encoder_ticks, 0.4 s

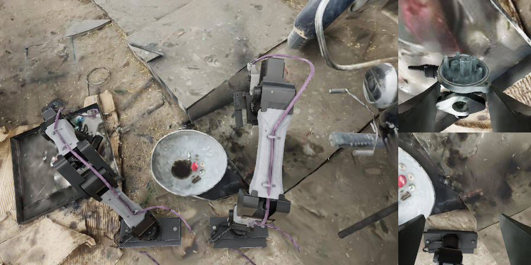R joints -11 86 109 -88 -5 -11, 274 -203 297, 43 1 -90, 3 -100 0, 87. L joints 42 112 90 -63 9 67, 274 415 80, 17 -6 -98, -42 -91 -2, 53. Camera -111 -36 954, 48 1 -88, -3 -100 -2
1928,3028,3289,1049,1993,1924,87,2528,3321,3070,1329,2156,2806,53

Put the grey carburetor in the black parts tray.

1928,3028,3289,1049,1993,1924,87,2532,3341,3041,1354,2151,2810,13
